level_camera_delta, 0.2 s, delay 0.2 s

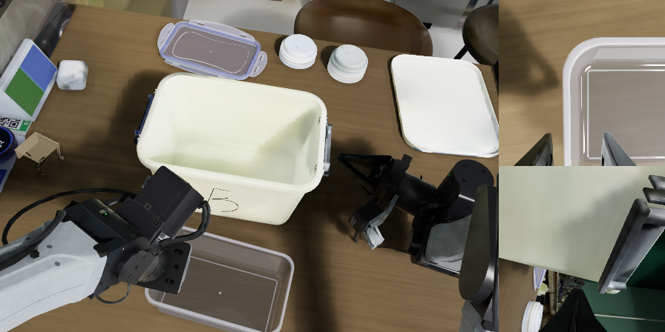R 210 618 446, -86 0 51, -8 -99 -13, 0. L -77 653 273, 9 94 33, 97 -1 -24, 34. Camera 719, 7 82 57, 100 -8 0

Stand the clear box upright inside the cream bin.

R500500500500500500500 L498516502498501501466
